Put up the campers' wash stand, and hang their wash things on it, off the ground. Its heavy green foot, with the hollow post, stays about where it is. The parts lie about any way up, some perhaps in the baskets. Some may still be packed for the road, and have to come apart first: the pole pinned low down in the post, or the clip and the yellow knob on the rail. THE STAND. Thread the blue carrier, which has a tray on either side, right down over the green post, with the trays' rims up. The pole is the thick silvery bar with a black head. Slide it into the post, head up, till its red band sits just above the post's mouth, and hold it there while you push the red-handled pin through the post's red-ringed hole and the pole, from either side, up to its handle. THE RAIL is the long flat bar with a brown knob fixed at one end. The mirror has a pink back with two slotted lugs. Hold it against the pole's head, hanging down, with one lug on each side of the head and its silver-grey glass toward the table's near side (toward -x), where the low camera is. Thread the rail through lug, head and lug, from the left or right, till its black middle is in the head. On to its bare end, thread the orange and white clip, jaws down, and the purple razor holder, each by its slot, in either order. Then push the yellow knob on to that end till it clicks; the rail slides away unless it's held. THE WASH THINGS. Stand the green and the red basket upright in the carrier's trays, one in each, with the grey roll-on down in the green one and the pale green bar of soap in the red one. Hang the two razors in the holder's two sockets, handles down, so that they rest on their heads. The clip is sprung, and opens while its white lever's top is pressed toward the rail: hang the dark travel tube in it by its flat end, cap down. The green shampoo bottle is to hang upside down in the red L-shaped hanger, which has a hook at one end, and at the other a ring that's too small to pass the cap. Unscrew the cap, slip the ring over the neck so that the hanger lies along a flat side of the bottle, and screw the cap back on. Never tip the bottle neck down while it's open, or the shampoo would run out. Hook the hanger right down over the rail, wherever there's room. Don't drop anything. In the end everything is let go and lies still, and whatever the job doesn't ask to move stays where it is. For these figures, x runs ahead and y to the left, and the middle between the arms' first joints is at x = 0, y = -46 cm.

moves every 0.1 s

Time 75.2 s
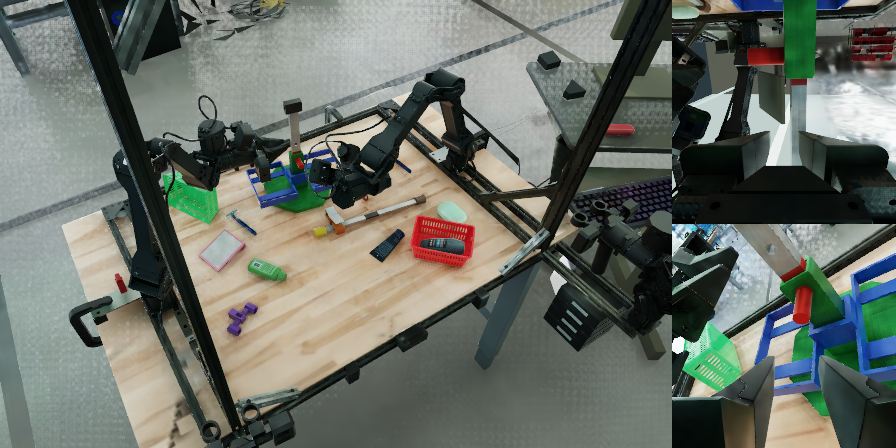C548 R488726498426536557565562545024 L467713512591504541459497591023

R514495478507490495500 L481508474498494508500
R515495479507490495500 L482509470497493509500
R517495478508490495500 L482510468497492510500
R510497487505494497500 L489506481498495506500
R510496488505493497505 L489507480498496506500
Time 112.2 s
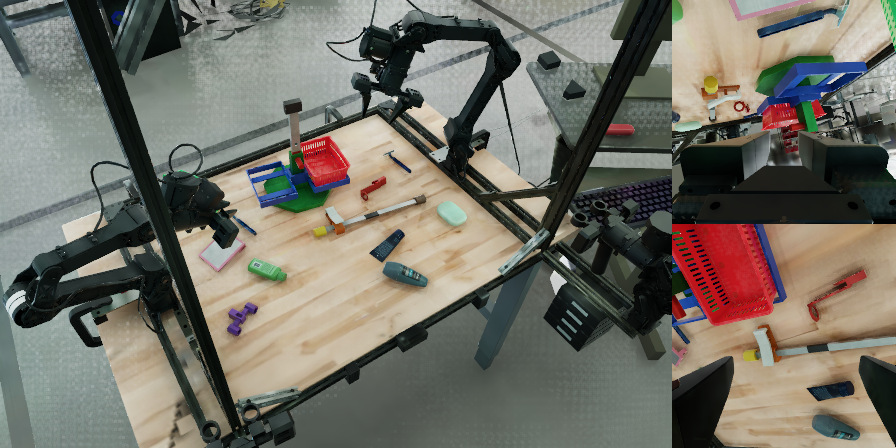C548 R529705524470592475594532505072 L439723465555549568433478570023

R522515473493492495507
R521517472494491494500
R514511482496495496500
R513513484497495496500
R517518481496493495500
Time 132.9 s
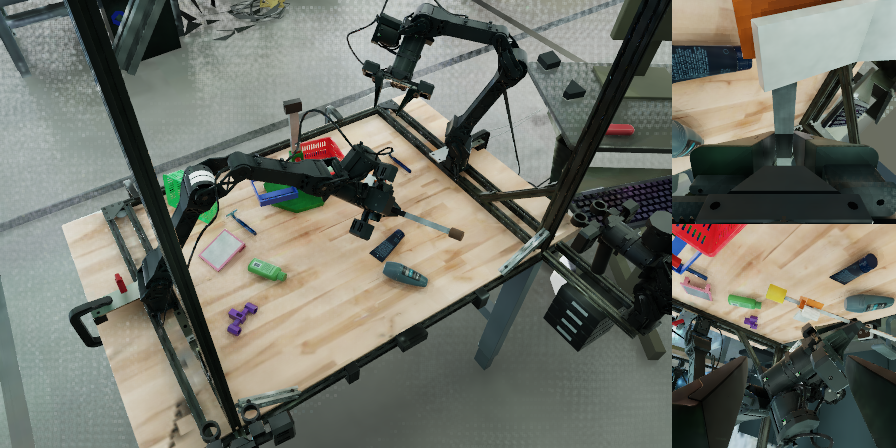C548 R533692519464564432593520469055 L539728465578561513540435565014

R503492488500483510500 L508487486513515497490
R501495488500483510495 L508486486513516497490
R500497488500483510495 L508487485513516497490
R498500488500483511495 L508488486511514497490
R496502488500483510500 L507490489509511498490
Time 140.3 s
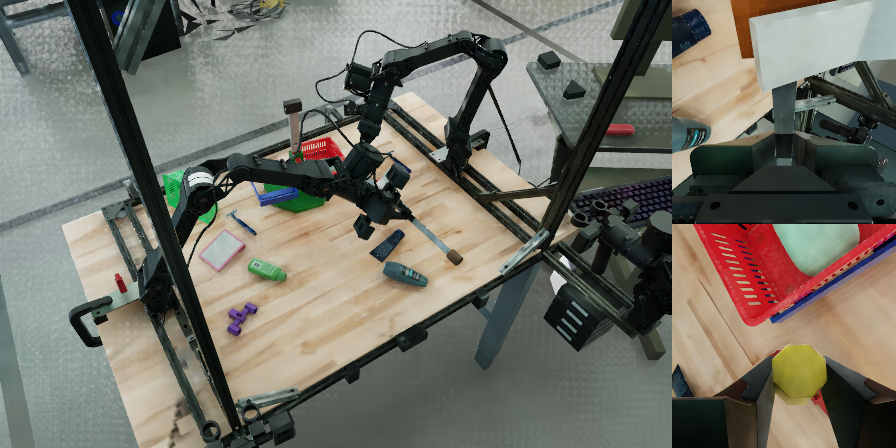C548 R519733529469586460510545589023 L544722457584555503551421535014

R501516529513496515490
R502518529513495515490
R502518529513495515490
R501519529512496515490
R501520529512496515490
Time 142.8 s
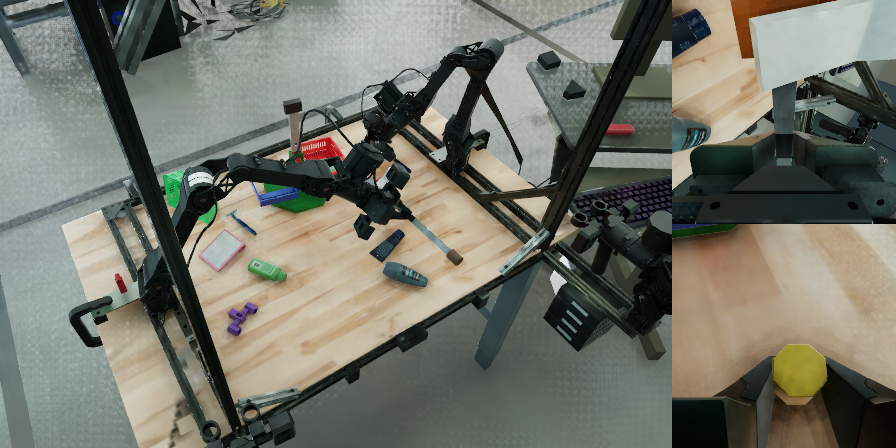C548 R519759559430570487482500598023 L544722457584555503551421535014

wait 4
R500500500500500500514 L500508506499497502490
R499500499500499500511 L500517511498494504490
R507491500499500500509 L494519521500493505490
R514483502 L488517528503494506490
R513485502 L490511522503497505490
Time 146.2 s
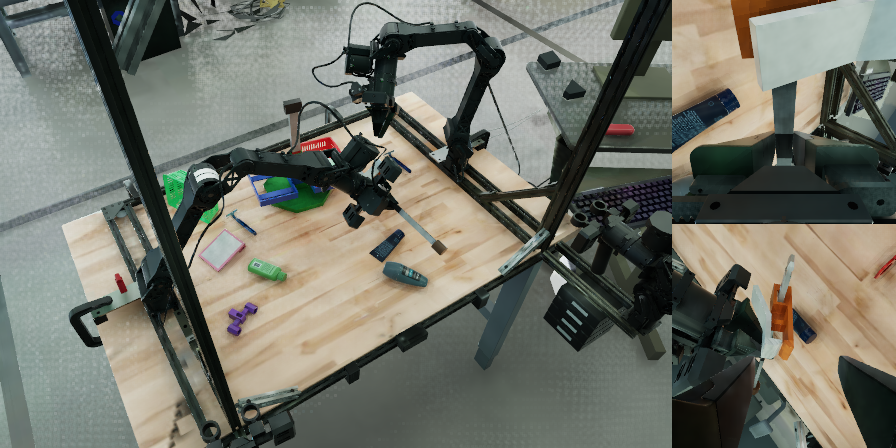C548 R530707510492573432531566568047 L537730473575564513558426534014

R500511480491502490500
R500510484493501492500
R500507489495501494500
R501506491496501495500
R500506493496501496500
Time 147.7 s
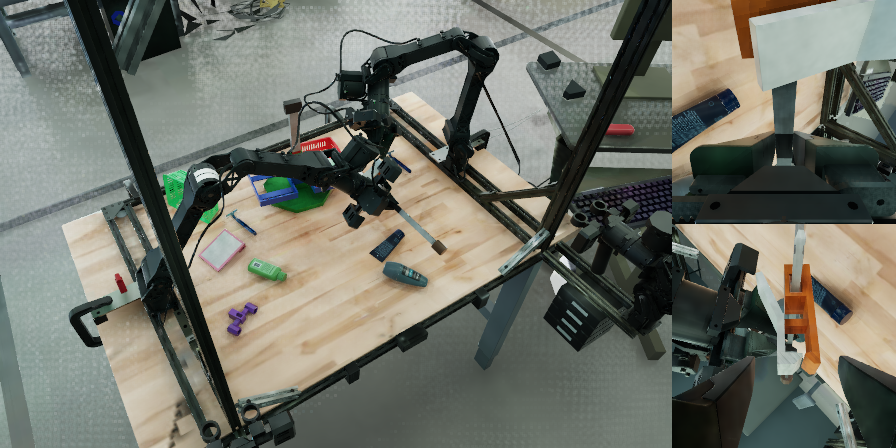C548 R530714499501562422545570556047 L537730473575564513558426534014

hold
R500503496500499499500
R500506492499499498500
R501509488498499498500
R501510487
R501509489
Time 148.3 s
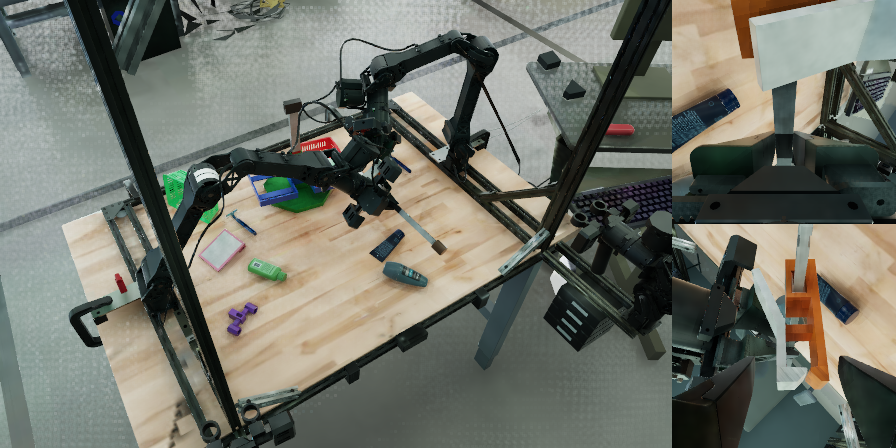C548 R530717495504561420546570555047 L537730473575564513558426534014

R500507491
R500504495500500499460
R500501498500499499460
R499500500500500500466
R500500500500500500475
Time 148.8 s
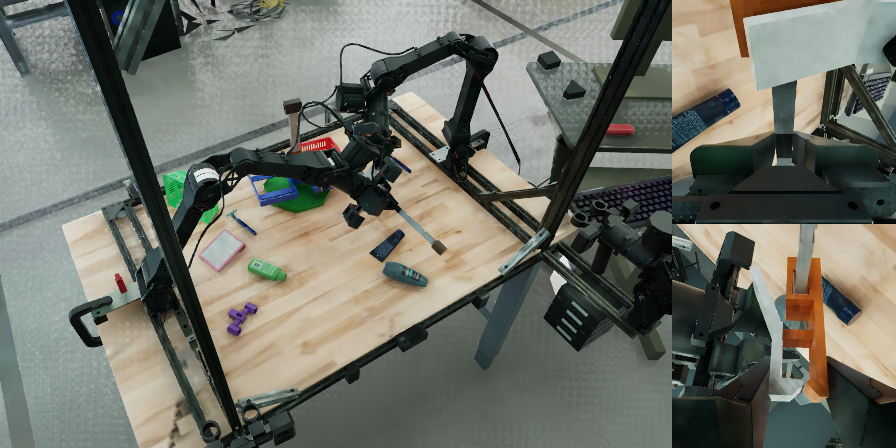C548 R530718493504561421546570555026 L537730473575564513558426534014

R500500500500500500475
R500500501500500500475
R497499504
R493499507
R489498511
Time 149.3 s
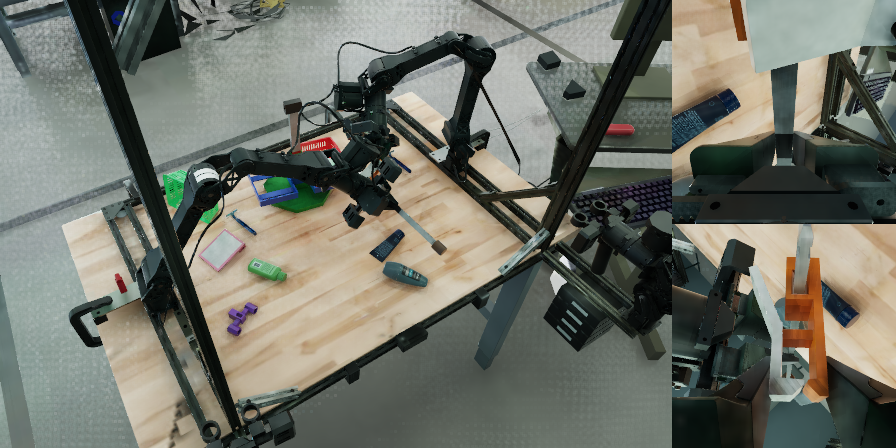C548 R529718495504561420546569555026 L537730473575565513558426534014

R488497513
R488497515
R488497515
R488497514
R488496513
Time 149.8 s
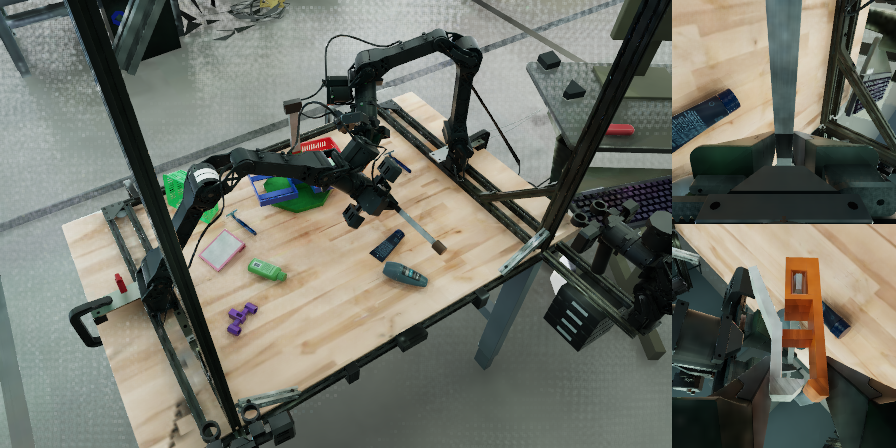C548 R523717502504560420546570555026 L537730473575564513558426534014

R492498508
R494499506
R494499507
R493498508
R494498506
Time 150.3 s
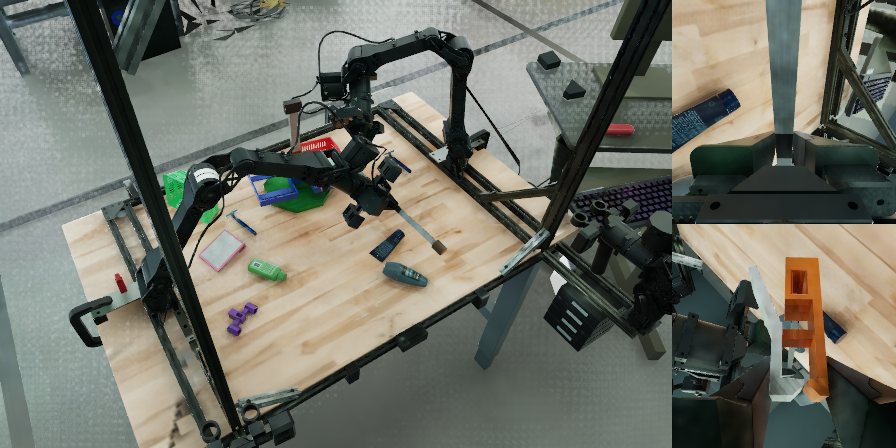C548 R519716506504560420546570555026 L537730473575564513558426534014

R496499503
R498500503
R497500504
R496499504
R496499504
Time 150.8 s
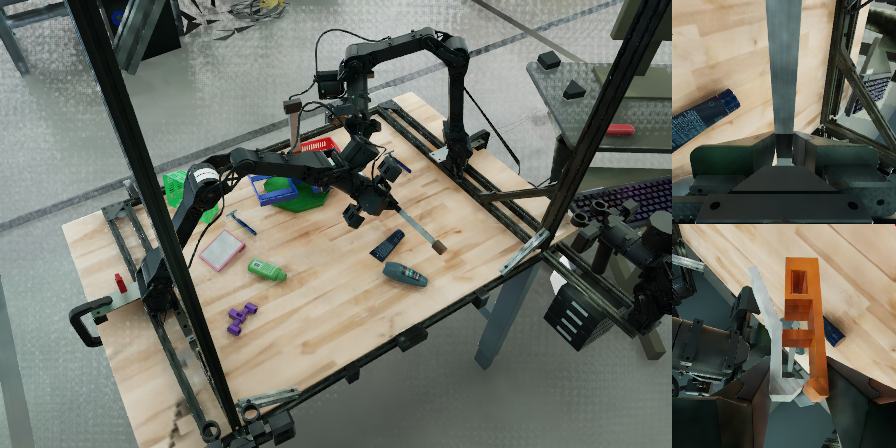C548 R518715507504560420546570555026 L537730473575564513558426534014

R497499503
R498499502
hold
hold
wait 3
R494494508501499506490 L496501491496496502490
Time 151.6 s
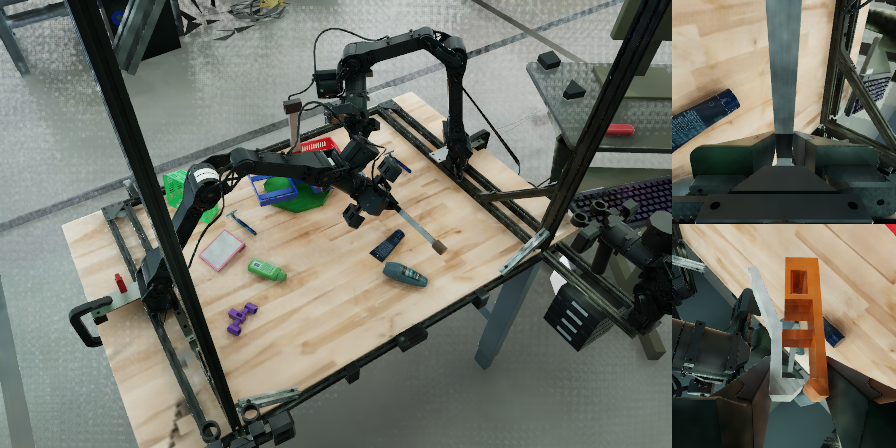C548 R516715508504560420545570555026 L537730473575565513558426535014

R488489516502499511490 L490502483492493504490
R485485524503498516490 L486503474488489505490
R485484528503497518490 L483504471487487507490
R487486530504496519490 L481503471486486507490
R489489530505497519490 L480502471487485507490
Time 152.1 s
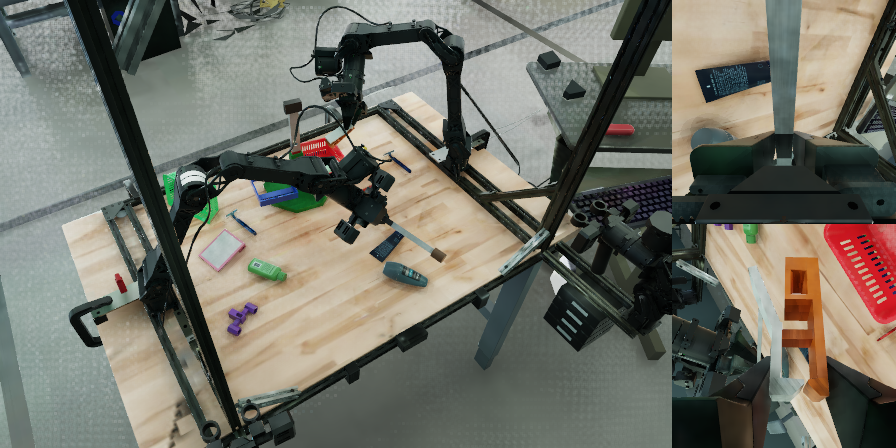C548 R510709520491563423524577560026 L531730461567573514556439556014

R492493531506497519490 L480502473488484506490
R494496531506497518490 L479502475488484507490
R496500531507496518490 L479501475489484506490
R497503531508496518490 L478501477489483506490
R498508532509496518490 L478501478490482506490
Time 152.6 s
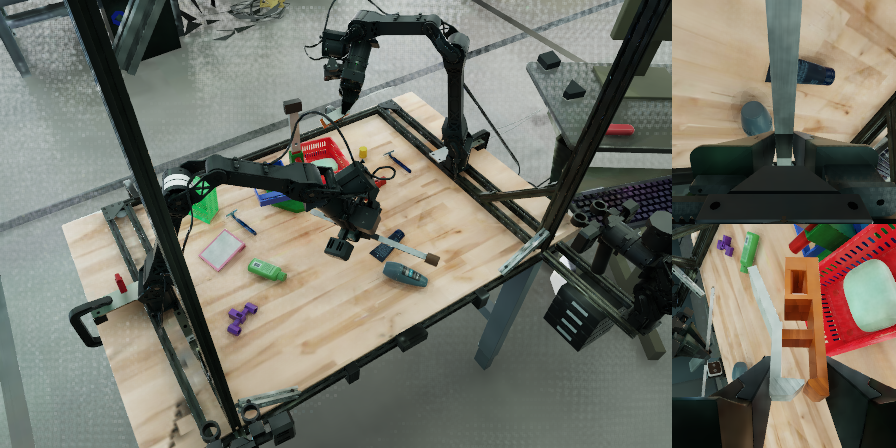C548 R506708537474566429493572569026 L520730447553583516539459582014

R499511532510496517490 L478500479491482506490
R501515532511496517490 L478500481493481505490
R502518531511496516490 L479499482493481504490
R501513518506498509490 L487500489495489503490
R502514517507498508490 L488500491496489503490
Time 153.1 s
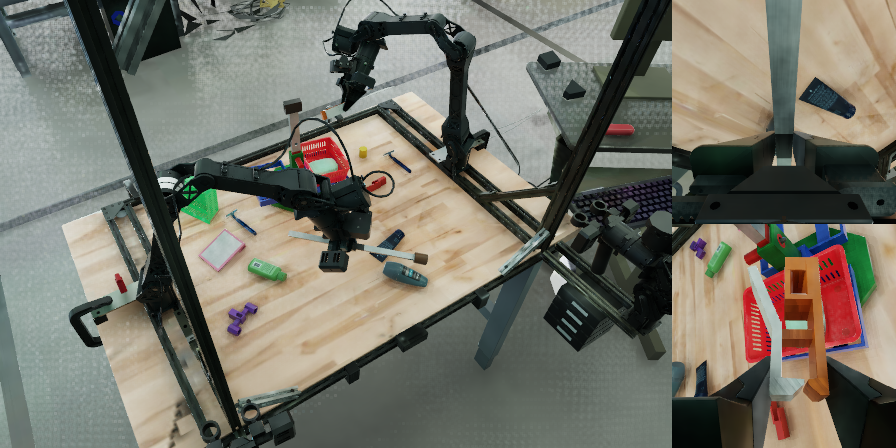C548 R506715551461568437473556578026 L511729439542589519517471594014

R503519523509497511490 L486499490496486503490
R502518521508497510490 L487499490497488502490
R503520519508497508490 L488499492498489502490
R504524520509497509490 L487499493497487502490
R505524520509497509490 L487499492497486502490
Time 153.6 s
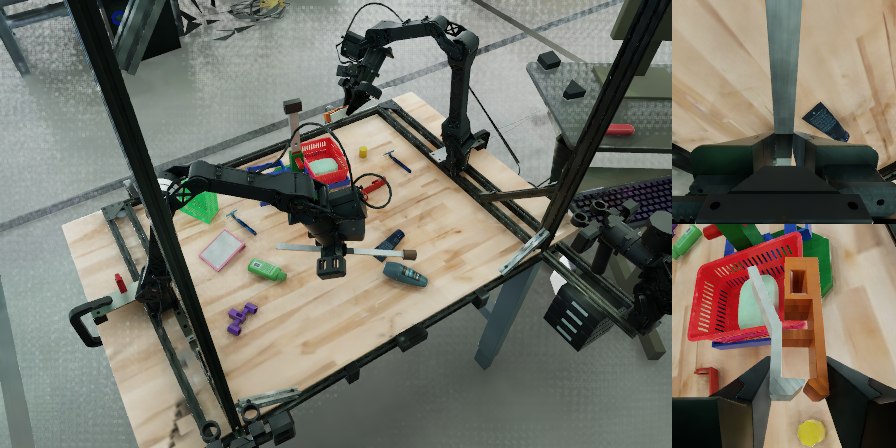C548 R507725562453569446460538583026 L505728434533591524496476597014

R506525519509498508490 L488499493498487501490
R507528519509498508490 L489498494498487501490
R508529519510497508490 L488500494498487501490
R509530517510497507490 L489499494498487500490
R510531517510497507490 L490501495499487500490
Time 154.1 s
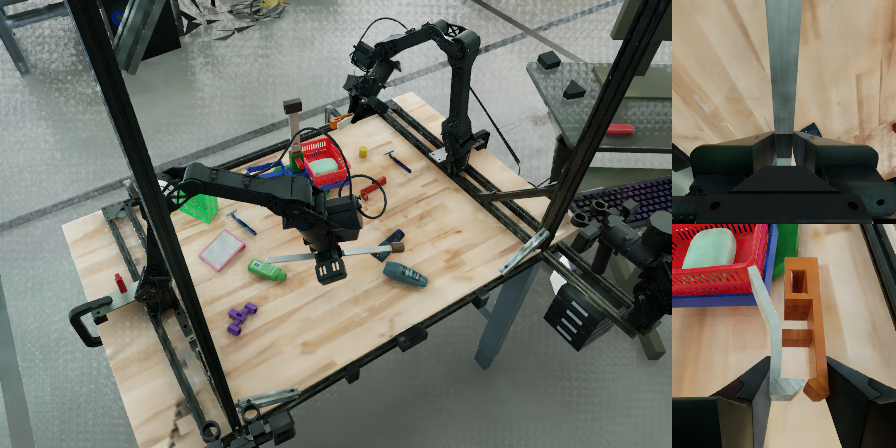C548 R511739571445570455452518586026 L500727431526592528475479594014

R511532517510497507490 L490501495499487501490
R507520511506498504490 L493500498499491501490
R507522508506499503490 L494500497499490500490
R508527510508498505490 L492501497500486500490
R510528509507498504490 L491501497500486500490
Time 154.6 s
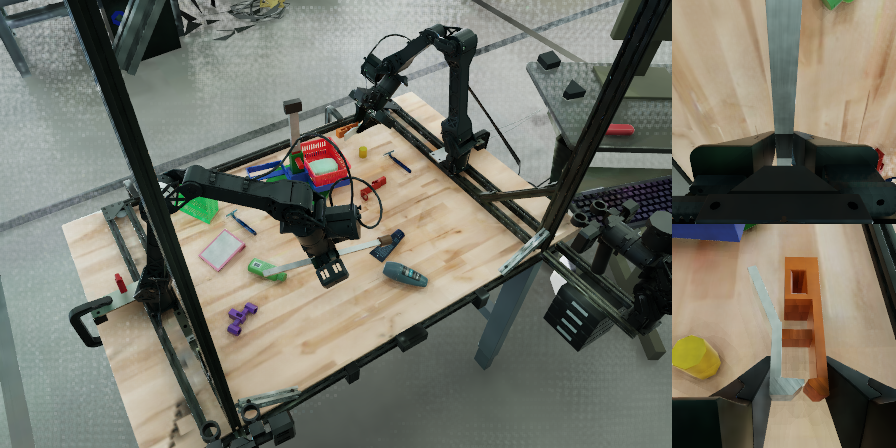C548 R515752577440571462448502585026 L496727429520593532456479587014

R505521506505499503490 L491501497500485499490
R503520502 L490503497500483498490
R501517501 L490505498500480498490
R500513501 L491506499500479498490
R500507500 L492506500501479497490
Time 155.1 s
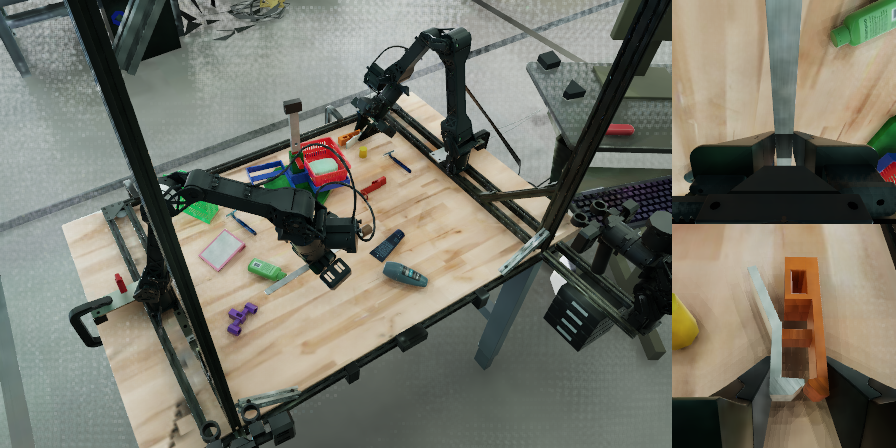C548 R516759578439571464448499585026 L491729428512592538430481569014

R501503499 L493508500501480497490
L494510501502480497490
L495511502502479496490
L495513503502480496490
L496514503502480495490
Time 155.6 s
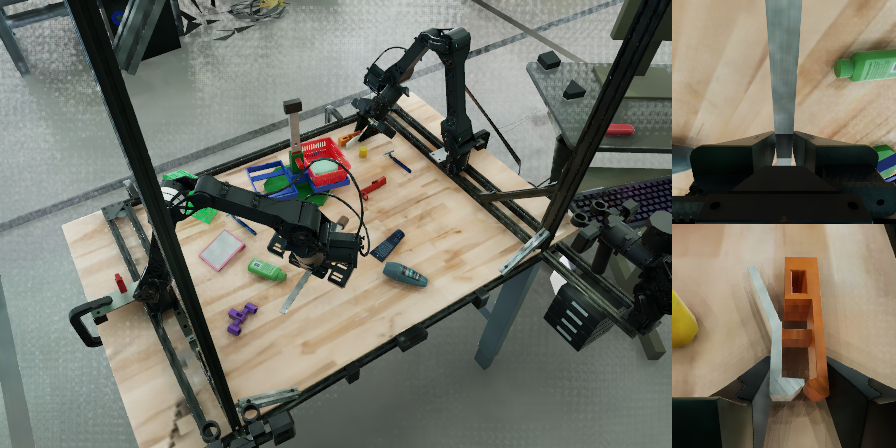C548 R516760578439571464448499585026 L489734429504590544410484540014

L496516505502480495490
L497517505502480495490
L497520507502481495490
L497521508503480495490
L496523508503480495490
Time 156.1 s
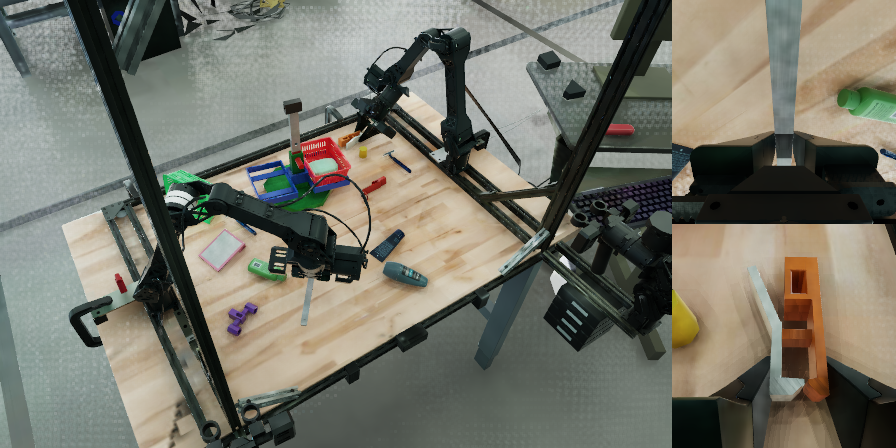C548 R516760578439571464448499585026 L488742432497588547401492510014

L496524508503480494490
L496523508502483495490
L497521507502487496490
L497516506502491497490
L498514503501495499490
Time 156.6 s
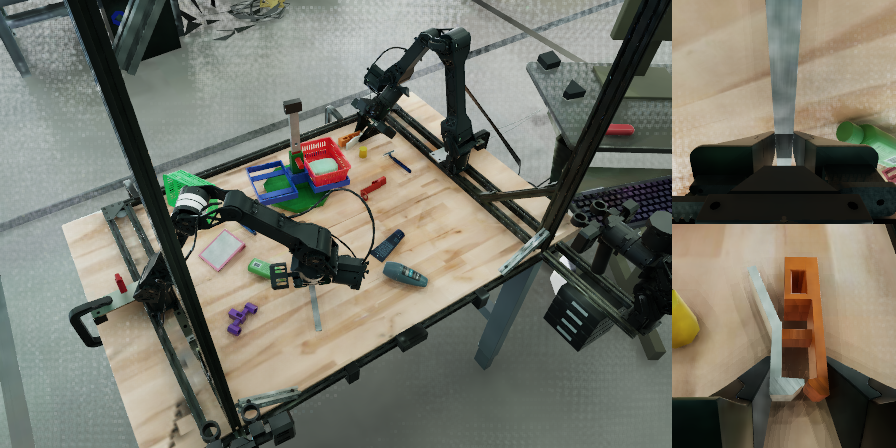C548 R516760578439571464448499585026 L486753436491586550401500483014

L499512501
L499510501
L499509501500499500490
L499505501
L499504501
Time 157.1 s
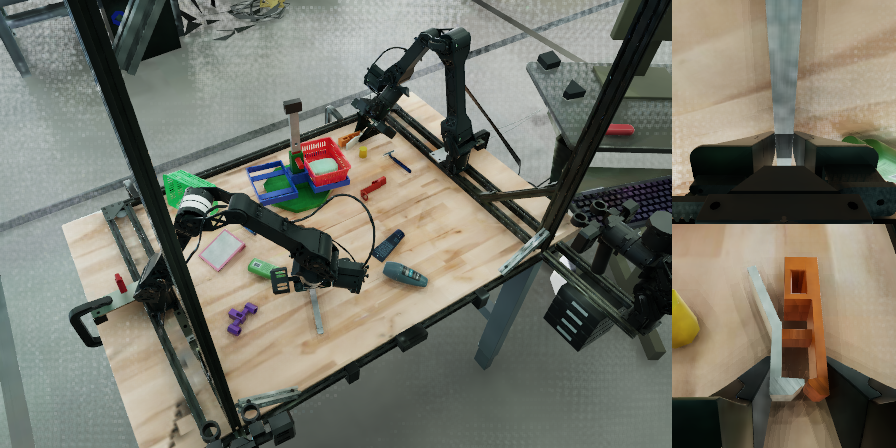C548 R516760578439571464448499585026 L486756436491586550402500481014

L499505500
L500506501
L500506500
L499505500
L499503500
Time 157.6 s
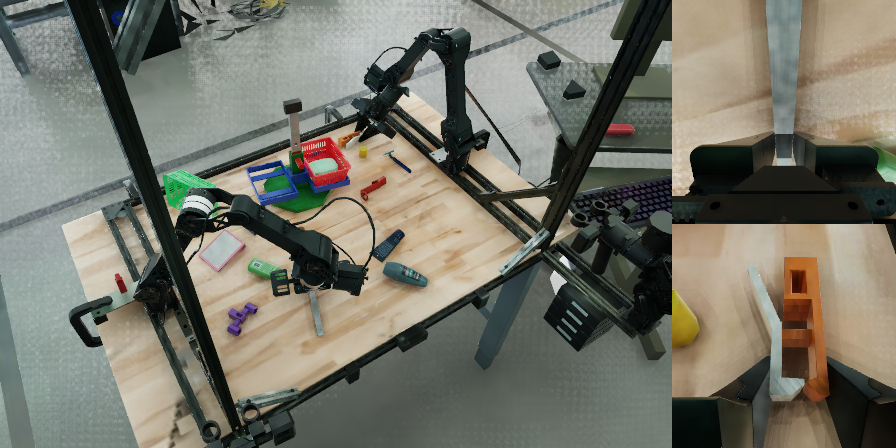C548 R516760578439571464448499585026 L486758436491586550402500481014

hold
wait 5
R500500501500499500514 L499500501500500500514
R500501500500499500510 L499500500500500500510
R500500500500500500509 L500500500500500500508
hold
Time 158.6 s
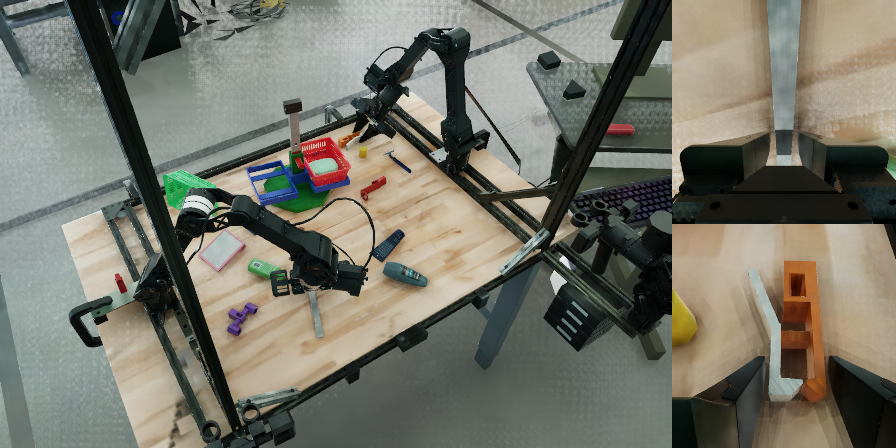C548 R516760578439571464447498585035 L485759436491586550402500481023

hold
hold
R506495502 L501489495
R511489506 L500479489500498500500
R514485508 L494475494499493500505
R513484507 L488476501498488499505
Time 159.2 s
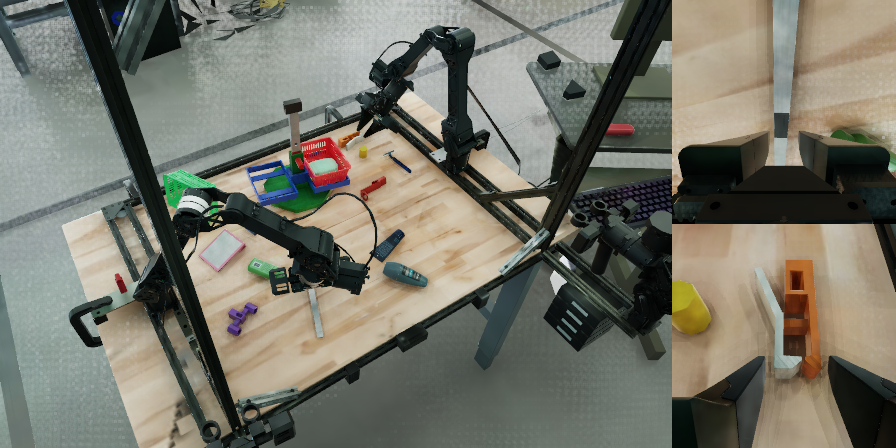C548 R520756581439571463448499585035 L485751434488587549403501475026

R508490505 L482480509498484499508
R502496502 L479483513498481498506
L477486515498480498509
L478486515498480499507
L478487514498480499509
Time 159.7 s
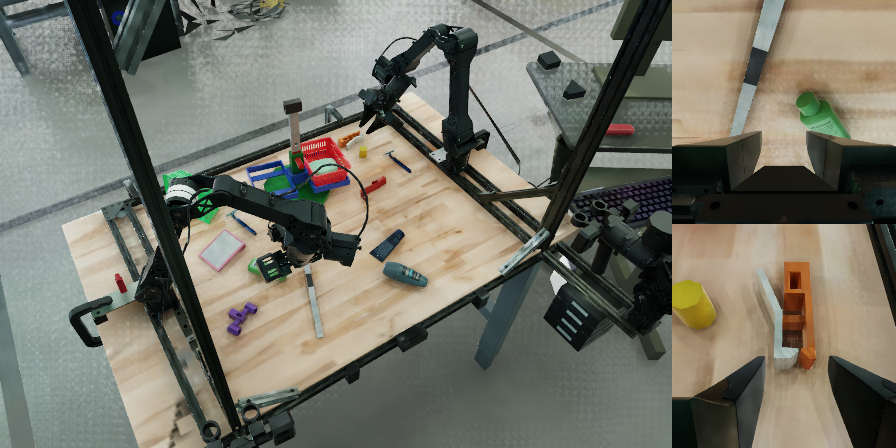C548 R521754582439571463447499585035 L475744440477588541414502448037

L478488514498480499506
L479489514498480499509
L479489513498480500507
L479490513499480500509
L481490513499480499506
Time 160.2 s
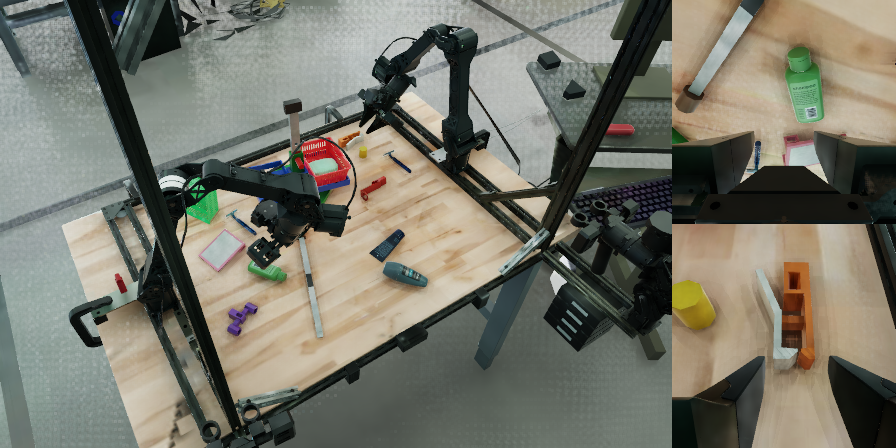C548 R521754582439571463447499585035 L464738447466589529438501422050

L481492512499480499509
L482493511499480499507
L483495511499480500509
L484496511499480500506
L486498512500480499509
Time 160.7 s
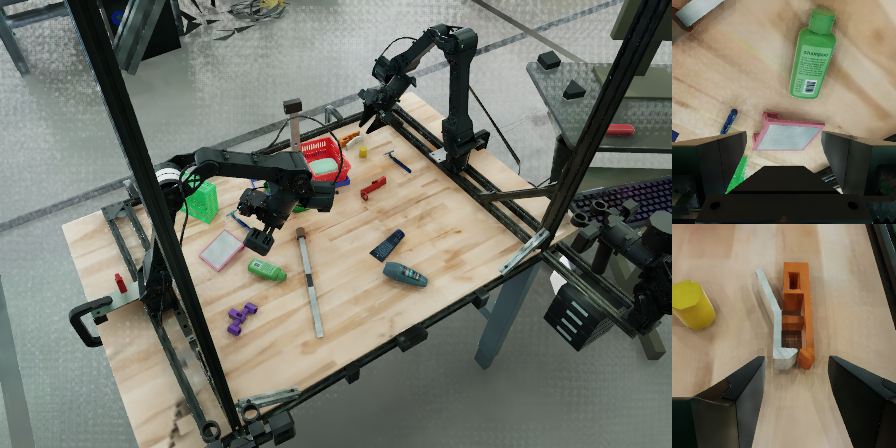C548 R521754582439571464447499585035 L454734454459590513472500404065

L487500513500480499506
L489501513500480498509
L489503513499480498506
L490505513499480499506
L489506512499480500500
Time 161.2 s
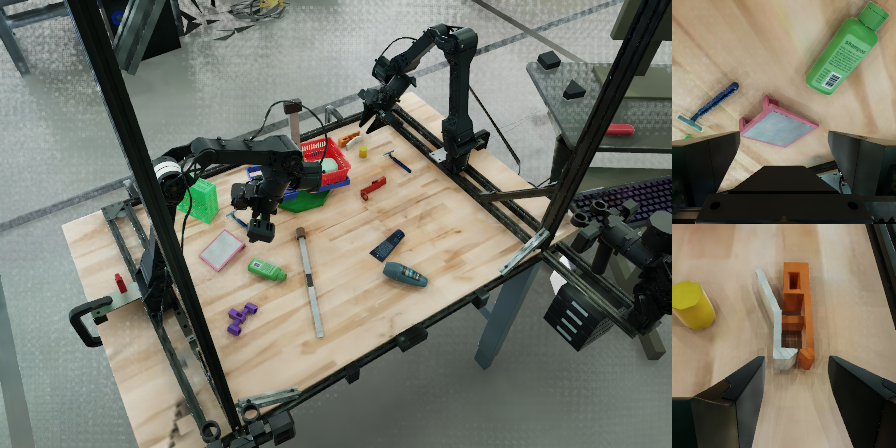C548 R521754582439571463447499585035 L448736460459591498507500400076

L489507512499480501500
L488508511499480502500
L487510511499480502500
L486511509498480503500
L486514509497480503500
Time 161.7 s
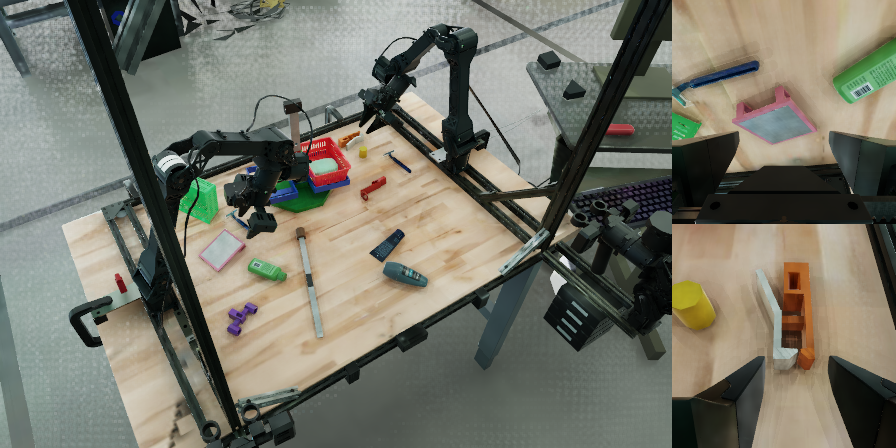C548 R521754582439571463447499585035 L442740465459590484537500407077

L487516509497480503500
L490517509498483503500
L492516508499486502500
L494513506500489501500
L496509504500492501500
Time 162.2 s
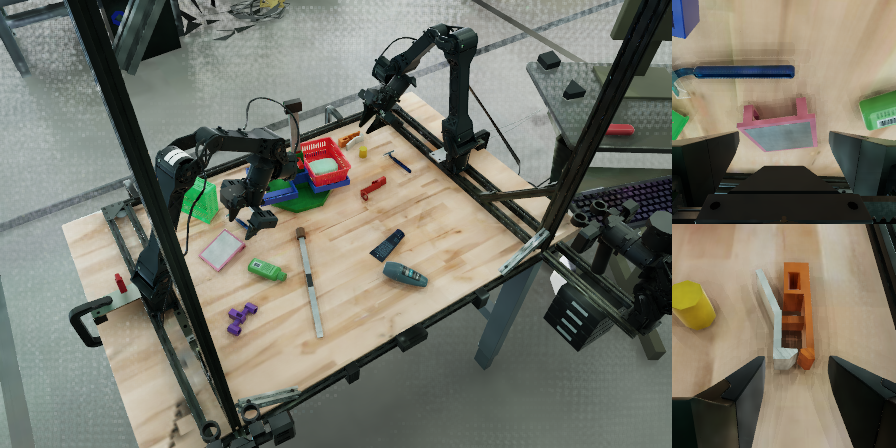C548 R521754582439571463447499585035 L437747469462587470562500422077

L497508503499494501500
L497507503499495501500
L498506503500495500500
L499505502500496500500
L499505502500497500500
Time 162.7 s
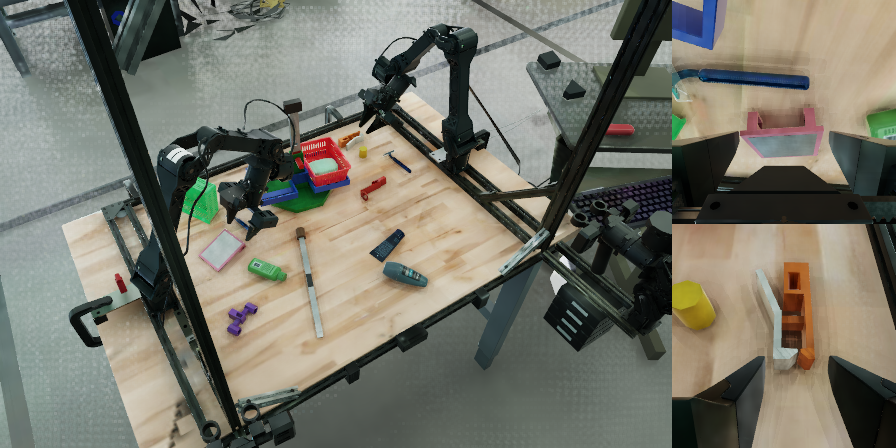C548 R521754582439571463447499585035 L436750470464587466568500427077

L498505501500497501500
L498505501500497501500
L498503501
hold
hold
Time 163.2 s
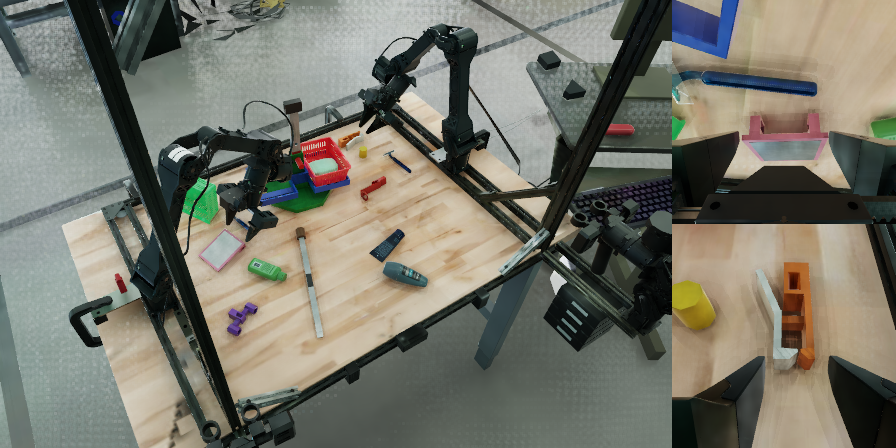C548 R521754582439571463447499585035 L435752471464586465571501429077

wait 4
L500505500
L500509500500499500500
L500513499
L500515499
L499511498500500500495
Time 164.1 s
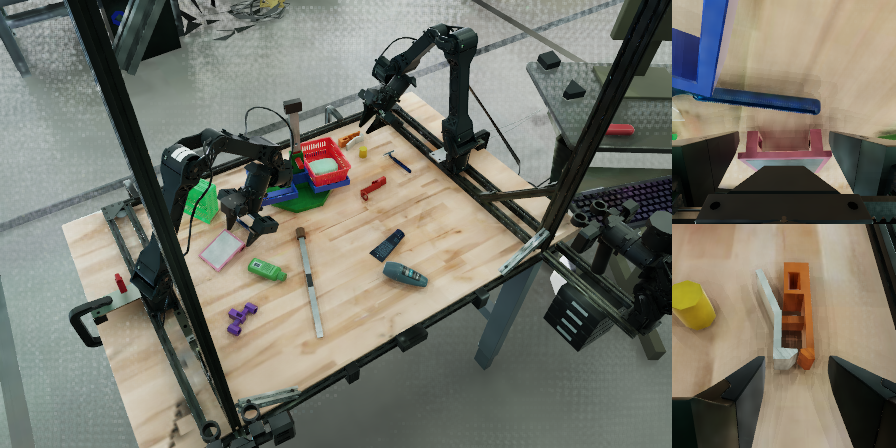C548 R521754582439571463447499585035 L435757471464586465571501430076

L498507497500500499495
L497504497
L496502496
L497500496
L498500497
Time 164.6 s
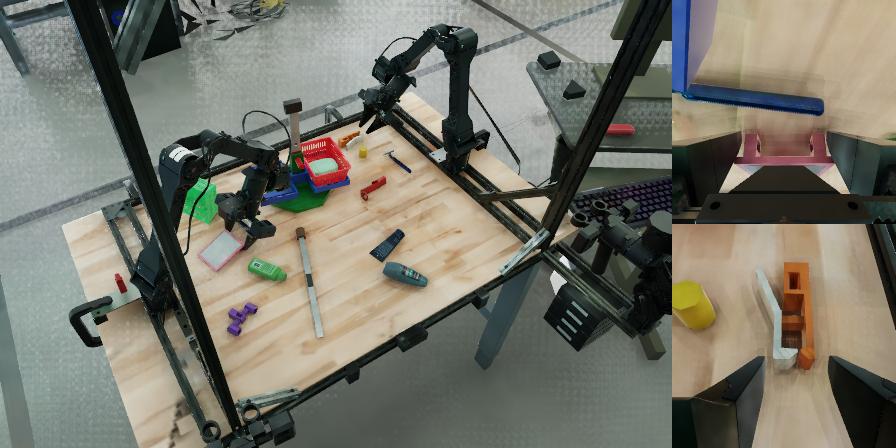C548 R521754582439571463447499585035 L433759469465586464571501430072

L499500499500500500460
L500500500500500500460
L500500500500500500460
L500499500500500500460
L500500500500500500460
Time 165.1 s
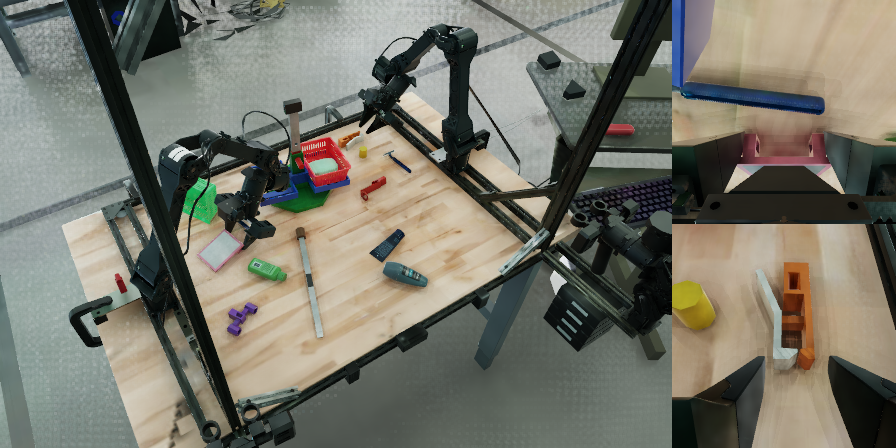C548 R521754582439571463447499585035 L433759469465586464571501430066

L500493500
L500487500
L500480500
L500477500
L500478500
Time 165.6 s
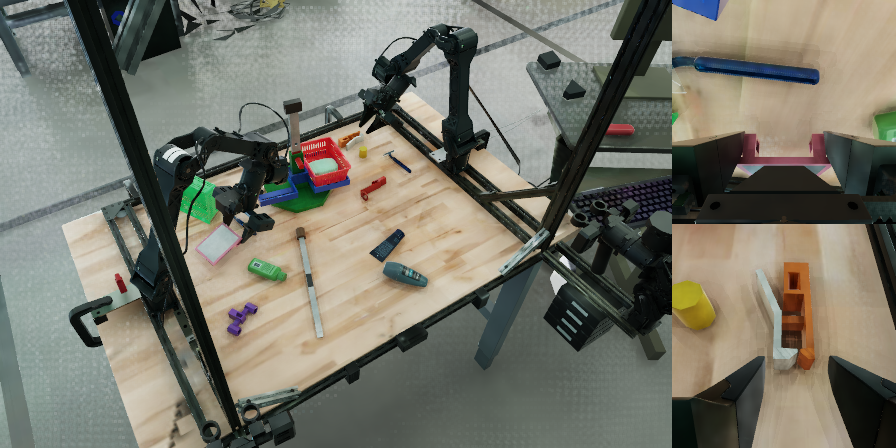C548 R521754582439571463447499585035 L433752469465586464571501430066

L500482500
L501490500
L500496500
hold
hold
L500496503501506499490
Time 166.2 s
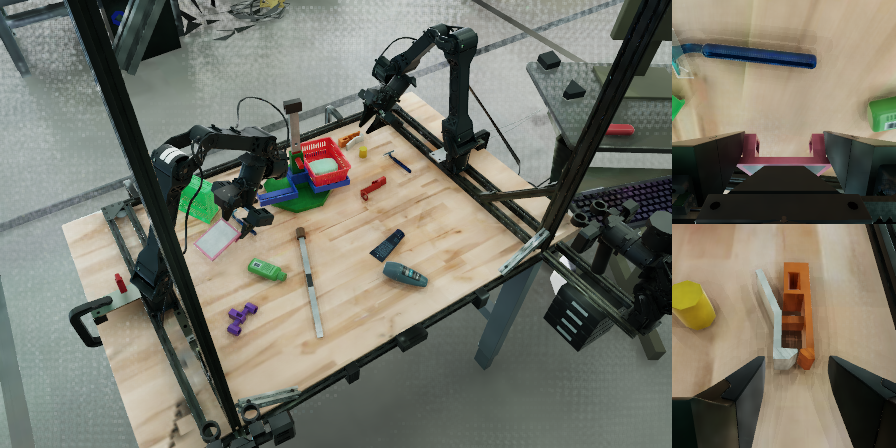C548 R521754582439571463447499585035 L433747469465587465571500429066

L500493506502511498490
L500488509505516497490
L500486512506518497490
L503482514509518497490
L504479515511516497490
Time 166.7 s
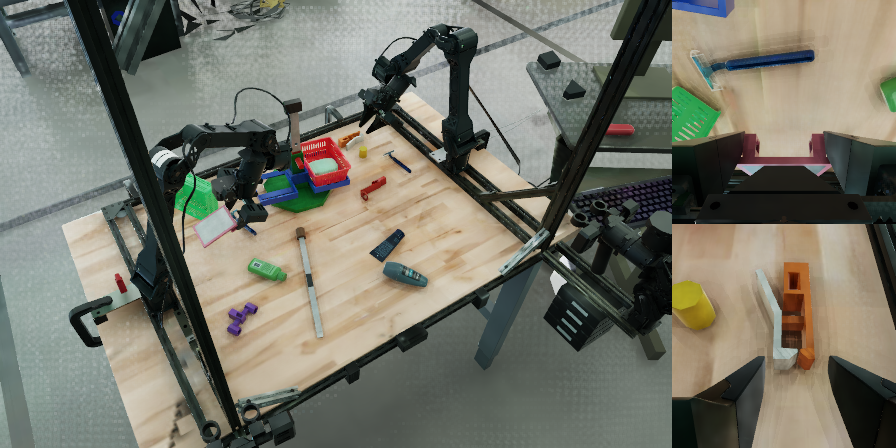C548 R521754582439571463447499585035 L434741474462591484549505413066

L507477514512516496490
L509477512512516496490
L511478508511517496490
L511479505509518497490
L511481502507519497490
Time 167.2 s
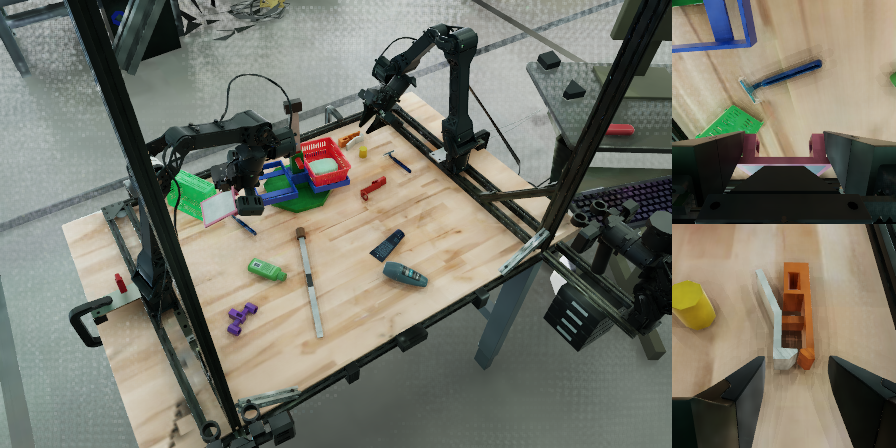C548 R521754582439571463447499585035 L439730479467594511523519405066

L511481500506519497490
L510482497506519498490
L510483496505520499490
L510482496505520499490
L509483495505520499490
